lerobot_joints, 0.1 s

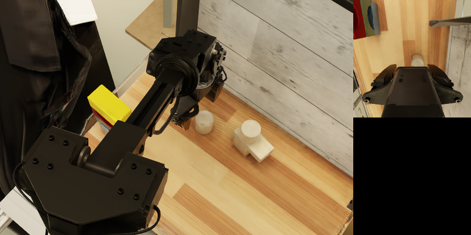R joints 19 19 12 3 59 -71, 327 94 79, 0 -1 -100, 100 -5 0, 51. Camera 58 -83 770, 32 25 -91, 62 -78 0
{"j1.pos": 18.5, "j2.pos": 18.5, "j3.pos": 12.0, "j4.pos": 2.5, "j5.pos": 59.3, "j6.pos": -71.3, "grip.pos": 99}

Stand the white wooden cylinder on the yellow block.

{"j1.pos": 16.9, "j2.pos": 20.8, "j3.pos": 11.5, "j4.pos": 3.9, "j5.pos": 57.2, "j6.pos": -73.1, "grip.pos": 100}
